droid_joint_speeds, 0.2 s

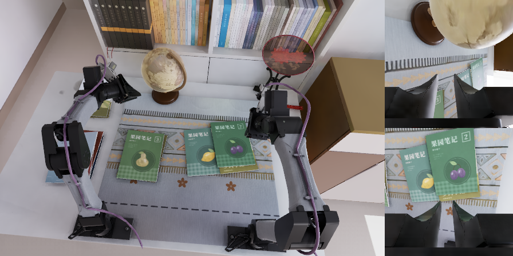R joints 5 81 79 -55 -7 9, 327 -225 225, 54 17 -82, 2 -98 -19, 18. L joints 8 114 87 -14 40 -26, 510 232 161, 67 -56 -50, -4 -70 72, 27. Camera -100 -35 966, 50 2 -87, 7 -100 2

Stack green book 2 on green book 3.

[-0.21, -0.16, -0.37, 0.26, -0.25, 0.25, 0.71, -0.28, 0.02, -0.03, 0.18, -0.06, 0.17, 0.75]
